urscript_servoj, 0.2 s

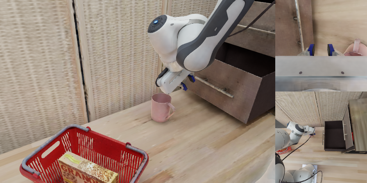R joints 3 1 1 -146 -50 132 89, 428 -51 177, 0 -57 -82, 0 82 -57, 34. Camera -77 514 566, 72 -47 -51, -55 -84 1
servoj([0.0579, 0.0163, 0.0107, -2.5560, -0.8733, 2.3125, 1.5537])
rq_move(148)

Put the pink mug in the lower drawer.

servoj([0.0205, 0.0558, -0.0064, -2.5160, -0.5369, 2.4967, 1.2498])
rq_move(146)
